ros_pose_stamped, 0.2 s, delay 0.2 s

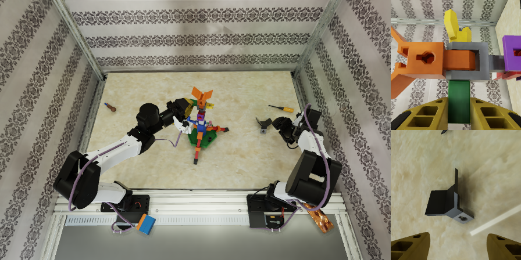R 313 -372 101, 62 21 -75, -50 -63 -59, 50. L 324 29 281, 60 -80 -4, -5 1 -100, 19. Camera -173 -11 966, 49 2 -87, 0 -100 -2
right_pose: {position: {x: 0.3133, y: -0.3718, z: 0.1005}, orientation: {x: -0.864, y: 0.361, z: -0.263, w: 0.231}}
right_gripper: {position: 0.0502}
left_pose: {position: {x: 0.3244, y: 0.0286, z: 0.2805}, orientation: {x: -0.238, y: 0.680, z: -0.661, w: 0.207}}
left_gripper: {position: 0.0186}

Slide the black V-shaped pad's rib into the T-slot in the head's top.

right_pose: {position: {x: 0.3189, y: -0.3753, z: 0.1053}, orientation: {x: -0.862, y: 0.361, z: -0.274, w: 0.228}}
right_gripper: {position: 0.0494}
left_gripper: {position: 0.0000}
